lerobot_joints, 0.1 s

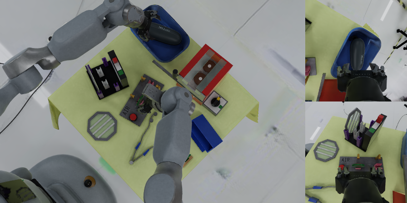R joints 22 79 -95 55 55 -2 -54, 547 32 67, -13 46 -88, 96 29 1, 63. L joints 7 -74 1 -40 -145 -29 -63, 787 189 108, 43 -17 -89, 84 44 32, 74. Camera 361 -228 1448, 15 16 -98, 72 -69 0
{"right_j1.pos": 21.9, "right_j2.pos": 79.3, "right_j3.pos": -95.3, "right_j4.pos": 55.2, "right_j5.pos": 54.5, "right_j6.pos": -2.4, "right_j7.pos": -54.4, "right_grip.pos": 62, "left_j1.pos": 7.5, "left_j2.pos": -74.4, "left_j3.pos": 0.9, "left_j4.pos": -39.5, "left_j5.pos": -144.7, "left_j6.pos": -28.9, "left_j7.pos": -62.5, "left_grip.pos": 73}

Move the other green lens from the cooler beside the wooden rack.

{"right_j1.pos": 21.1, "right_j2.pos": 79.4, "right_j3.pos": -95.1, "right_j4.pos": 54.5, "right_j5.pos": 54.2, "right_j6.pos": -2.8, "right_j7.pos": -54.2, "right_grip.pos": 63, "left_j1.pos": 7.5, "left_j2.pos": -74.4, "left_j3.pos": 0.9, "left_j4.pos": -39.5, "left_j5.pos": -144.7, "left_j6.pos": -28.9, "left_j7.pos": -62.5, "left_grip.pos": 73}
